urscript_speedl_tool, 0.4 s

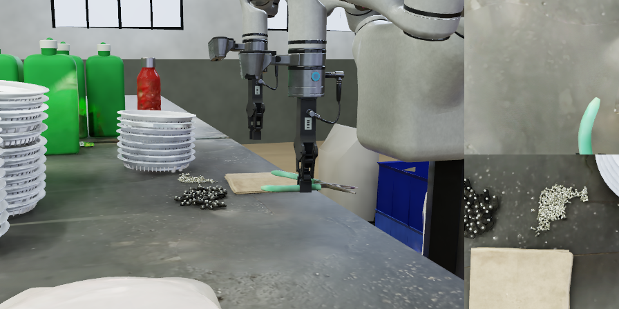R 52 160 1143, 0 99 -12, -18 12 98, 25. L 114 189 785, 0 100 0, -2 0 100, 16. Camera 253, 0 18 98, 100 0 0

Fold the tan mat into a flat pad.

speedl(in_tool([0.015, 0.200, -0.141, 0.03, 0.19, -0.02]), a=5) # right
rq_move(152) # right
speedl(in_tool([0.046, 0.220, -0.009, 0.00, 0.00, -0.29]), a=5) # left
rq_move(255) # left
